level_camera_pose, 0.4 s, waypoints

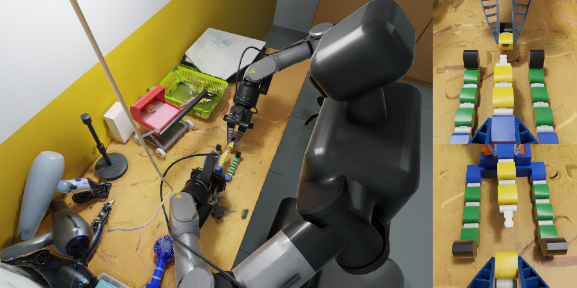R 61 820 606, -28 70 -65, -91 1 40, 18. L 4 815 486, 36 44 82, 92 -1 -40, 18. Camera 866, 0 81 59, 100 0 0
R515705402472570435409501540018 L501704372536544582592499460018

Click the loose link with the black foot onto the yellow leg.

R514705401471569434408500540000 L501704372536544582592499460000
